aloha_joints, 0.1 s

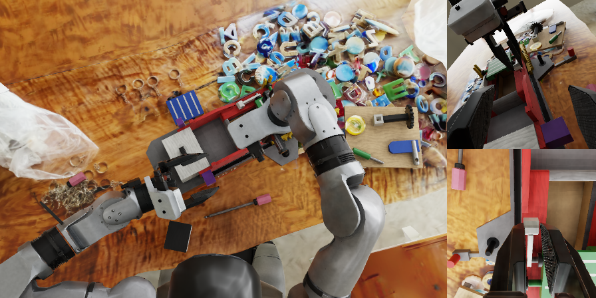R joints -132 -42 126 34 63 -8 84, 313 -70 118, -11 20 -97, 87 49 1, 12. L joints -76 104 -75 -45 -61 -15 -10, 230 28 156, 42 -89 -16, -83 -31 -46, 60. Camera 117 -2 846, 23 1 -97, 4 -100 0
[-1.323, 1.816, -1.310, -0.792, -1.070, -0.253, -0.175, 0.73, -2.309, -0.732, 2.208, 0.593, 1.102, -0.133, 1.468, 0.14]

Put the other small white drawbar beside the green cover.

[-1.323, 1.816, -1.310, -0.792, -1.070, -0.253, -0.175, 0.74, -2.285, -0.706, 2.199, 0.652, 1.111, -0.147, 1.491, 0.00]
